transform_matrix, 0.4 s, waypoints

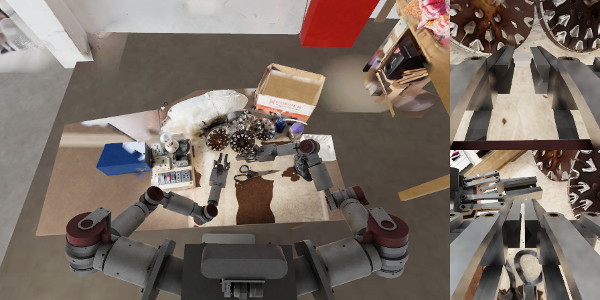R 464 -42 90, 11 79 -60, 85 -38 -35, 3. L 493 39 32, 91 -15 -38, -16 -99 0, 16. Camera -2 38 1191, 42 0 -91, 0 -100 1
right matrix: 0.509 0.854 0.106 0.464 0.473 -0.381 0.794 -0.042 0.719 -0.354 -0.598 0.090; gripper: 0.003
left matrix: 0.378 -0.165 0.911 0.493 -0.059 -0.986 -0.154 0.039 0.924 0.004 -0.383 0.032; gripper: 0.016

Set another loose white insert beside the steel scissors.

right matrix: 0.811 0.518 0.272 0.487 0.177 -0.661 0.730 -0.069 0.558 -0.543 -0.627 0.113; gripper: 0.000
left matrix: 0.351 -0.377 0.857 0.491 -0.138 -0.926 -0.351 -0.011 0.926 0.005 -0.377 0.035; gripper: 0.014
